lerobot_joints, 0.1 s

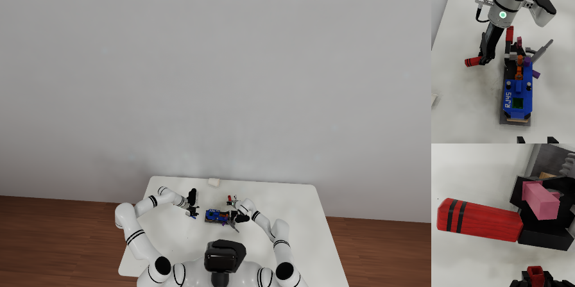R joints 53 110 -127 -55 36 49 221, 482 -67 62, 46 19 -87, -21 97 10, 20. L joints -57 -56 148 88 66 51 238, 357 160 206, 13 -34 -93, -99 -2 -13, 35. Camera -51 22 1338, 66 3 -75, 4 -100 0
{"right_j1.pos": 52.9, "right_j2.pos": 109.9, "right_j3.pos": -126.7, "right_j4.pos": -55.1, "right_j5.pos": 36.4, "right_j6.pos": 49.4, "right_j7.pos": 220.7, "right_grip.pos": 32, "left_j1.pos": -57.2, "left_j2.pos": -56.2, "left_j3.pos": 148.1, "left_j4.pos": 87.6, "left_j5.pos": 66.1, "left_j6.pos": 50.5, "left_j7.pos": 238.4, "left_grip.pos": 57}

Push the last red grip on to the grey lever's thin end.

{"right_j1.pos": 50.6, "right_j2.pos": 106.2, "right_j3.pos": -127.6, "right_j4.pos": -60.2, "right_j5.pos": 43.3, "right_j6.pos": 47.5, "right_j7.pos": 210.3, "right_grip.pos": 0, "left_j1.pos": -60.9, "left_j2.pos": -60.8, "left_j3.pos": 146.9, "left_j4.pos": 78.4, "left_j5.pos": 63.4, "left_j6.pos": 56.9, "left_j7.pos": 244.4, "left_grip.pos": 58}
